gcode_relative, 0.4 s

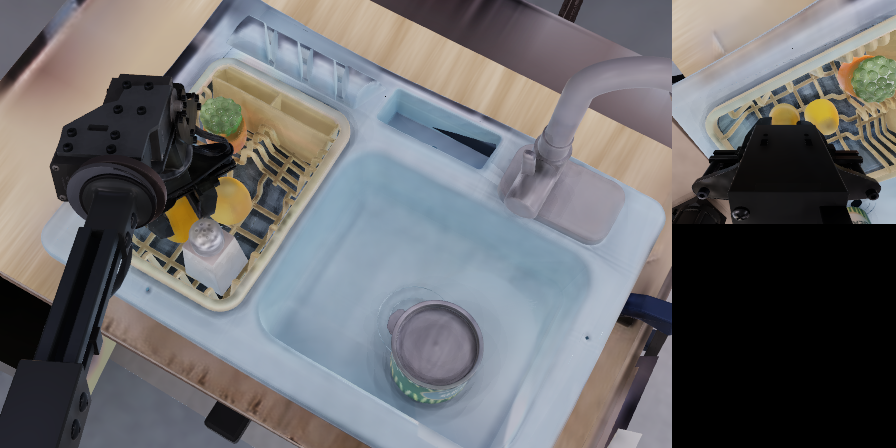R 288 131 84, 0 1 -100, 86 -51 0, 21. Camera 94 -103 740, 34 18 -93, 46 -89 0

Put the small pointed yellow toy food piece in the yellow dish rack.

G91 G1 X0.0 Y0.1 Z-0.1 A0.0 B0.0 C0.0 S0.0
